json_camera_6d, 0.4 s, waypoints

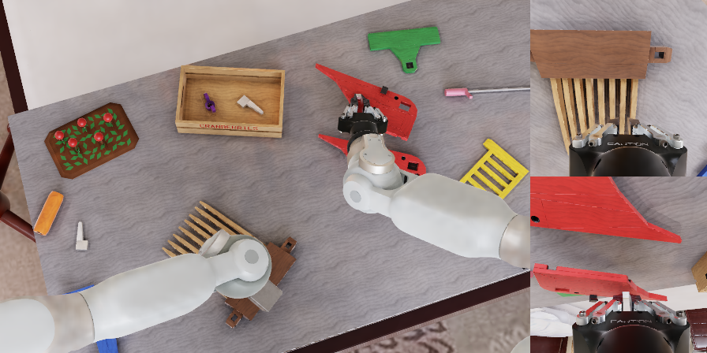R 187 -158 1422, 3 -59 81, -100 -7 -1, 12. L -111 175 1357, -25 14 96, -59 76 -26, 15. Camera 1458, 0 -33 -95
{"right": {"position": [0.187, -0.158, 1.422], "rotation": [-0.060, 0.808, 0.586, -0.998, -0.065, -0.013], "gripper": 0.012}, "left": {"position": [-0.111, 0.175, 1.357], "rotation": [0.764, 0.636, 0.112, -0.594, 0.760, -0.264], "gripper": 0.015}}

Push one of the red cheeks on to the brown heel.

{"right": {"position": [0.147, -0.133, 1.381], "rotation": [-0.194, 0.912, 0.362, -0.980, -0.164, -0.113], "gripper": 0.000}, "left": {"position": [-0.100, 0.174, 1.326], "rotation": [0.870, 0.491, -0.040, -0.488, 0.849, -0.202], "gripper": 0.015}}
